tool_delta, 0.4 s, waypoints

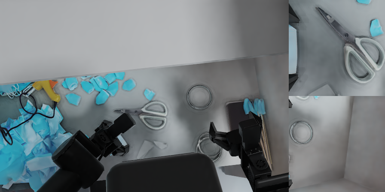R 248 1044 127, -19 60 78, 96 -4 26, 107. L -88 1202 80, 29 93 23, 61 0 -79, 85. Camera 1208, 0 98 18, 100 0 0

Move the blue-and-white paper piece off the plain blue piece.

L507501481500500500493
